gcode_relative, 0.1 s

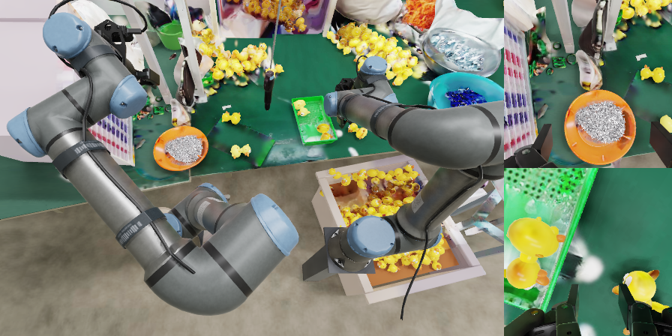R 506 -349 70, 0 0 -100, 51 -86 0, 39. L 376 370 418, 48 1 -88, 2 -100 0, 88. Camera -189 39 1001, 46 1 -89, 1 -100 0

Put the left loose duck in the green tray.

T1 G91 G1 X0.9 Y-12.3 Z-0.5 A0.0 B-0.2 C3.4 S39.2
